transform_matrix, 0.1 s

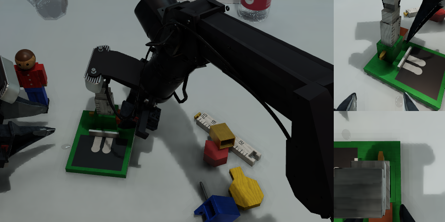R 435 70 37, 3 51 -86, 100 -6 0, 36. L 400 200 55, 41 -81 -41, -89 -45 1, 44. Camera -31 -29 623, 63 5 -77, 7 -100 0
right matrix: 0.053 0.998 0.033 0.435 0.860 -0.062 0.506 0.070 0.507 0.001 -0.862 0.037; gripper: 0.036
left matrix: 0.194 -0.891 0.411 0.400 -0.363 -0.455 -0.813 0.200 0.911 0.008 -0.411 0.055; gripper: 0.044

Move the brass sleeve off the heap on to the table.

right matrix: 0.056 0.998 0.032 0.434 0.862 -0.065 0.503 0.059 0.504 -0.001 -0.863 0.052; gripper: 0.045
left matrix: 0.196 -0.890 0.411 0.400 -0.362 -0.455 -0.814 0.200 0.911 0.011 -0.412 0.054; gripper: 0.045
